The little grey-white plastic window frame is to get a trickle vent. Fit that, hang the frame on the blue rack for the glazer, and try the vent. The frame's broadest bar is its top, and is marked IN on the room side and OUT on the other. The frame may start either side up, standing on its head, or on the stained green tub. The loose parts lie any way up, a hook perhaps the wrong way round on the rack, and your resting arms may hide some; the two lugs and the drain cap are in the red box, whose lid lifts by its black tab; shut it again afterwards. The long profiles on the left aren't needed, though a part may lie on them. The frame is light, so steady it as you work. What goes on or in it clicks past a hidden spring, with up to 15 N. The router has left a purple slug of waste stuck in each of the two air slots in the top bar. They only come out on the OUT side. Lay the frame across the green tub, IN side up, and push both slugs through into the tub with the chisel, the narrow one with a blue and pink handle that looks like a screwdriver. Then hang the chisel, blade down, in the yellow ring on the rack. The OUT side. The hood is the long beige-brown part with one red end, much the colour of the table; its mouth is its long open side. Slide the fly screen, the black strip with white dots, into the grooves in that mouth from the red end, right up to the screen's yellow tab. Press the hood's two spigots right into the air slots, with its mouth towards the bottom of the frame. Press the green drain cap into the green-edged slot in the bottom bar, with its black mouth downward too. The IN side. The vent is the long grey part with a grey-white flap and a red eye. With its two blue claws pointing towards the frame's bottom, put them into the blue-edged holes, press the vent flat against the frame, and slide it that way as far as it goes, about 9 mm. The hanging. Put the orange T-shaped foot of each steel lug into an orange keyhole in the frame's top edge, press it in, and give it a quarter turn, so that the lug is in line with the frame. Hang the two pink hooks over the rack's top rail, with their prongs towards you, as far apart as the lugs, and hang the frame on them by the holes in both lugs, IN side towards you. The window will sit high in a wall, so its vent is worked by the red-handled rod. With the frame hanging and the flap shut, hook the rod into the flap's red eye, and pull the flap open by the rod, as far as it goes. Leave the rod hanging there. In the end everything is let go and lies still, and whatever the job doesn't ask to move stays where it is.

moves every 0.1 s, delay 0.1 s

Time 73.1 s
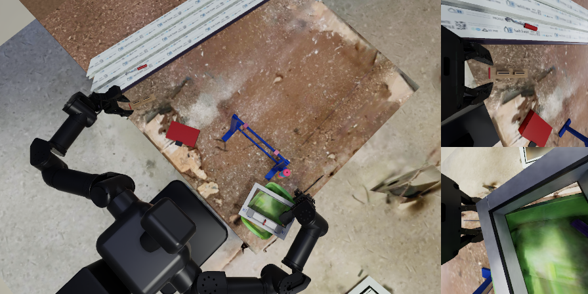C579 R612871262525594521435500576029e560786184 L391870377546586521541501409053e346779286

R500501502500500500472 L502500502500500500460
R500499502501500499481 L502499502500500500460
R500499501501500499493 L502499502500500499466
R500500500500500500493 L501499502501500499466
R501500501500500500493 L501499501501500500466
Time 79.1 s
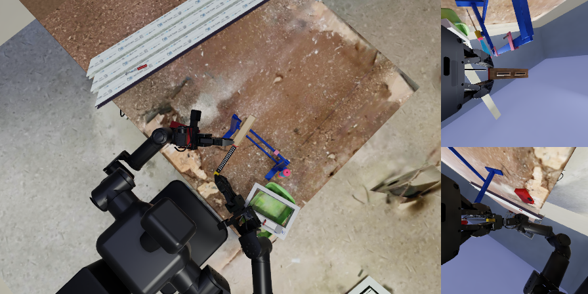C579 R503814283445502584460412476009e544796145 L525793312591462483459412476034e397827282

R502500502
R503498503
R503497504
R503497504
R503498503
R501499501
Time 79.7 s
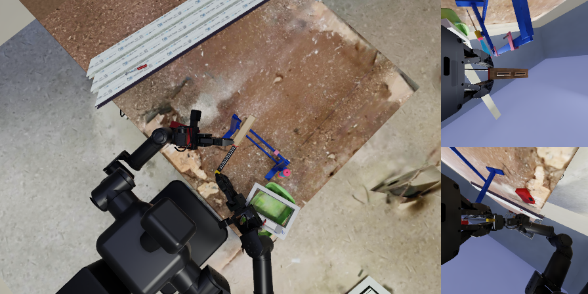C579 R505813284445502584460411476009e544797147 L525793312591462483459412476034e397827281

hold
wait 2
R504497506 L496503495
R508493511 L492507489
R511491515 L490509485
R512491516 L490508485
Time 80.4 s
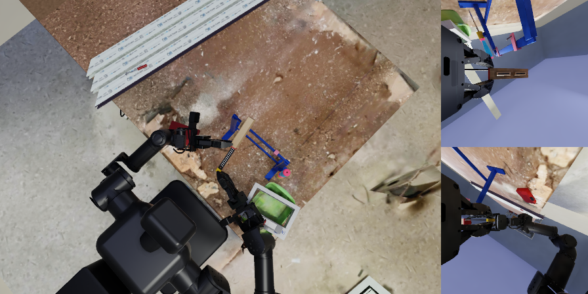C579 R506811287445502584460411476009e545798149 L523795310591463483459412476034e394827279

R511491516 L491508486e483497492
R512491515 L491508485e483496494
R512492515 L490510483
R512492515 L490509484
R509493512 L493507488
